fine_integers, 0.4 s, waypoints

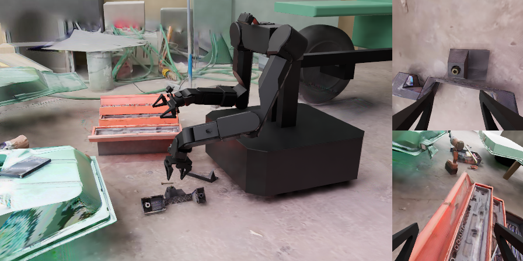R 444 -230 308, 93 0 -36, 12 -95 29, 99. L 467 112 107, 19 -10 -98, -98 -11 -18, 61. Camera 943 1687 925, -32 -88 -34, -94 34 0
44363,-23042,30751,24306,3867,16610,9935,46728,11221,10748,-22760,20668,-3193,6070

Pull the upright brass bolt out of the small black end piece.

44363,-23043,30751,24306,3867,16610,9935,48039,9348,4014,-22580,20693,-3603,6010
